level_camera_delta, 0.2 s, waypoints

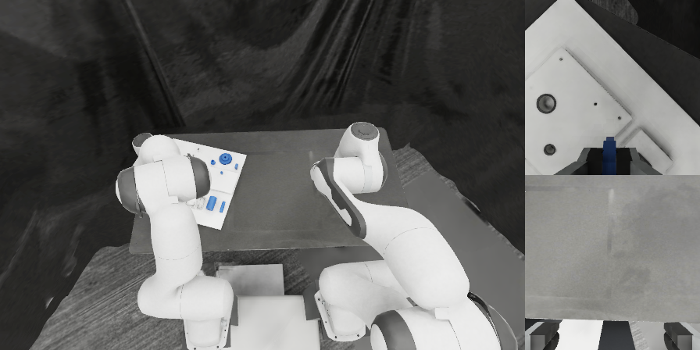R 249 881 449, -1 100 2, 100 1 6, 78. L -443 1134 601, -2 100 1, -50 -2 87, 8. Camera 1197, -1 88 47, 100 1 0

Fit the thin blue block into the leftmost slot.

R500500500500500500501 L503506517499473498492
